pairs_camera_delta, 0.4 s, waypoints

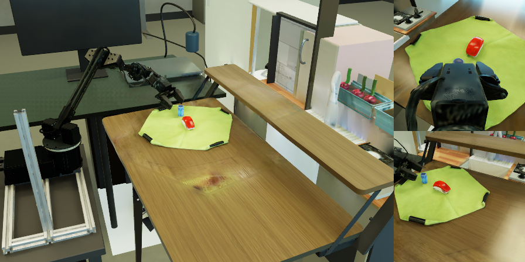R -74 -99 1392, 67 69 -27, -65 37 -67, 52. Camera 637, -1 -87 -49

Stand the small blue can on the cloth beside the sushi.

position x=-15 y=-36 z=-4 rotation rx=+1.4 ry=-0.6 rz=+0.4 grip=+1
